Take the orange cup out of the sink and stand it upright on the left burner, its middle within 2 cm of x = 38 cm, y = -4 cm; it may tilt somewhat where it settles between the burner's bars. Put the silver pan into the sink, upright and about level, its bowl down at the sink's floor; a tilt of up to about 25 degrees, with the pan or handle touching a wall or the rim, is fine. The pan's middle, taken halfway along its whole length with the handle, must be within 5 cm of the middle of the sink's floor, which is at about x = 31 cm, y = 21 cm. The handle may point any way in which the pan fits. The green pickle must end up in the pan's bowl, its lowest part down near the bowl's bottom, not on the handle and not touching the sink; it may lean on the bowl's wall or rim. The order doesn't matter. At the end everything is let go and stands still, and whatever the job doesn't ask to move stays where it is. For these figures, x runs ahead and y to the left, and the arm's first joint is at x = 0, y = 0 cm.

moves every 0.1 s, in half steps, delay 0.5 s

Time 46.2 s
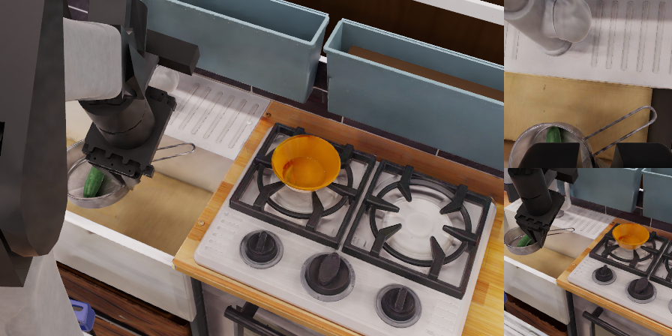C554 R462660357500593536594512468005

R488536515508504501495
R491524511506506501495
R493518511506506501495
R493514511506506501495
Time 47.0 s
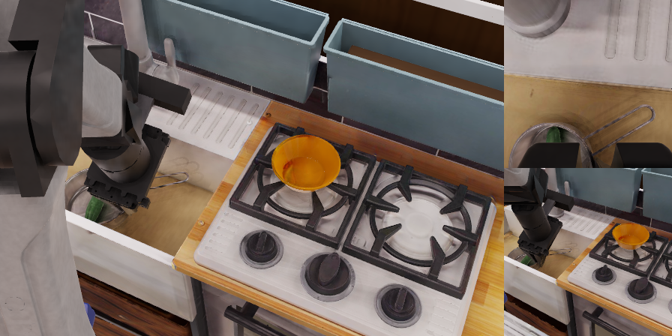C554 R459675360501592538594513467005

R496514502
R496508502504504500495
R496504502
R496504500
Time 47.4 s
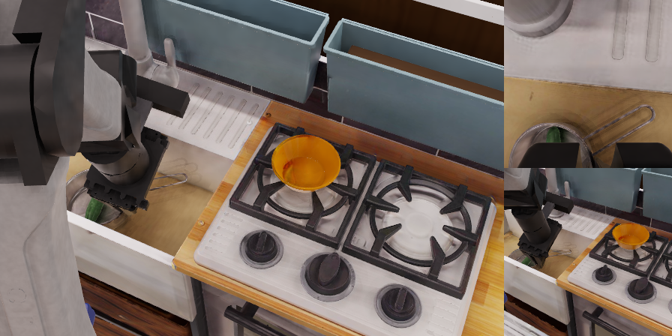C554 R458678361501592539594513467005

R496504500
R496504500
R496504500
hold
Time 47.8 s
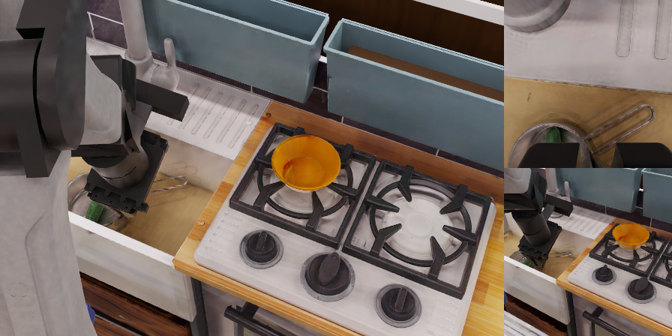C554 R458679361501592539594513467005

hold
hold
R502502496
R502502496
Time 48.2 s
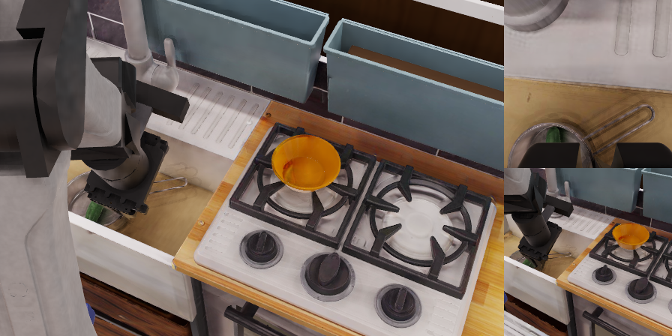C554 R458679362501591540593514467005

R502502496
R502502496
R502502496
R502502496
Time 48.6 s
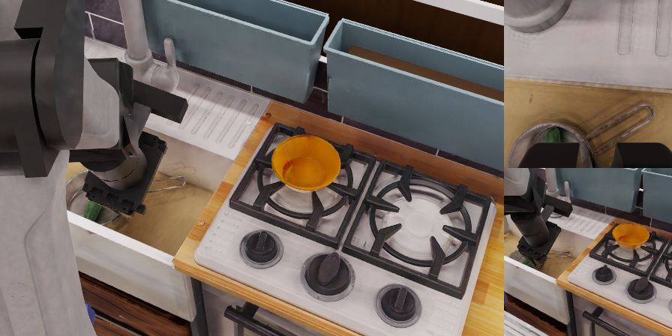C554 R457679362501591541593514466005

R502502496
R502502496
R502502496
R502502496
R502502496
R502502496
R502502496
R502502496
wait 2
R502502496498500500521
R502502498498500500521
R500502498498500500519
R498496502
R498494502
R498494502
R498472502
R498450500
R500420500
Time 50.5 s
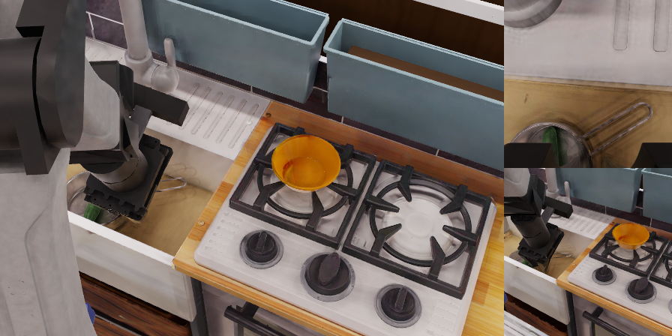C554 R458680361502591540593513465027

R501392506
R504368515510498503500
R506356515510498503500
R509370509508498503500
R508390499
R505430494
R500456496
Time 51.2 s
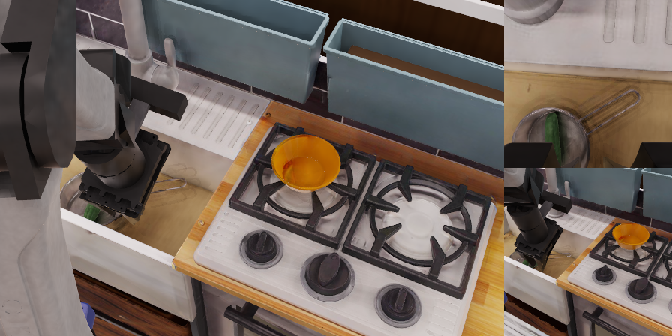C554 R458670358503593537593511465026

R498470502
R497468514508496503500
R496466520510498503500
R497466524512498503500
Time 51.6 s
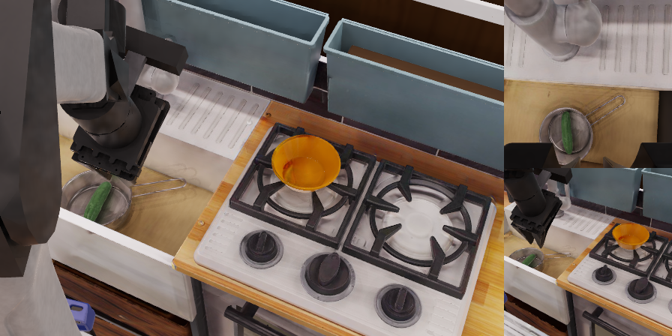C554 R460655359503592539593512464026

R497466524512498503500
R498474520512498503500
R497486512506498503500
R496498504
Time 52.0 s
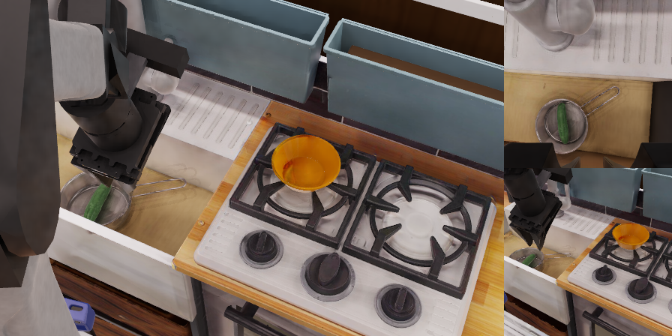C554 R460656356504593536593510464026

R496502502
R498504502
R498504500
hold
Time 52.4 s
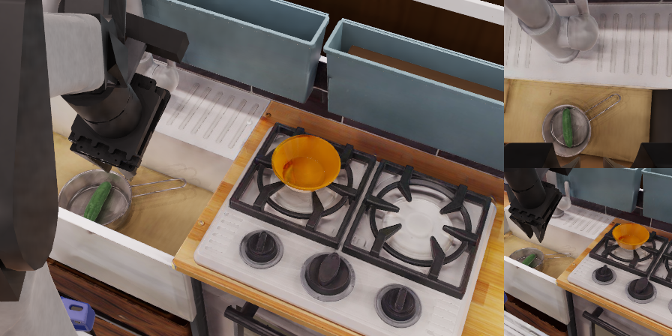C554 R461651359503591540593512465026

hold
hold
hold
hold
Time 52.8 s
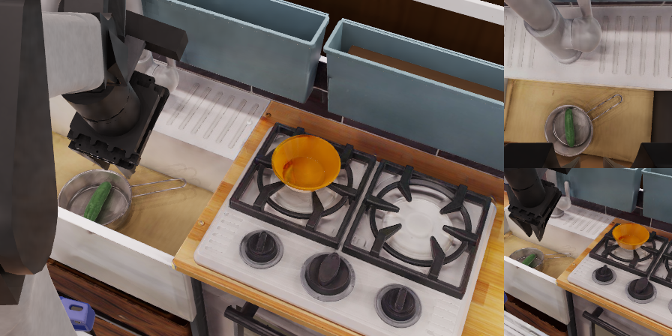C554 R460651359502591541593513466026

hold
hold
hold
hold
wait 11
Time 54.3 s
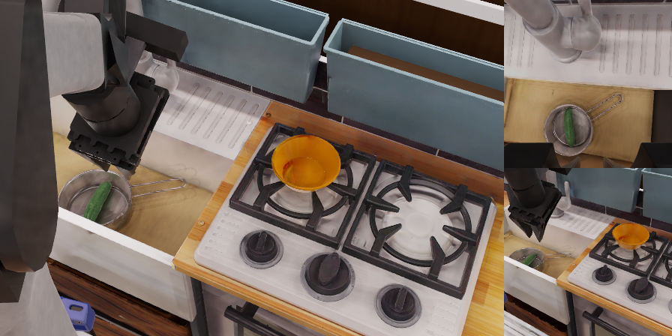C554 R460651359502592540593513466026

hold
hold
hold
hold
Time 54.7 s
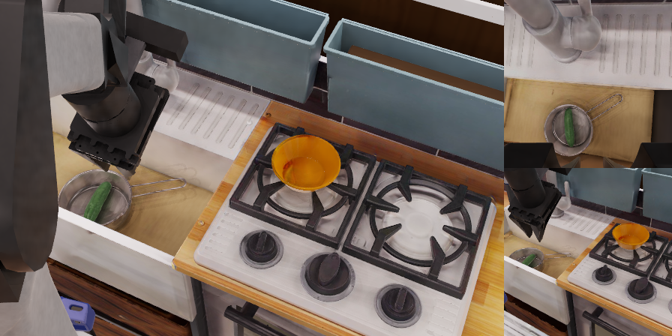C554 R460651359502592540593513466026

done
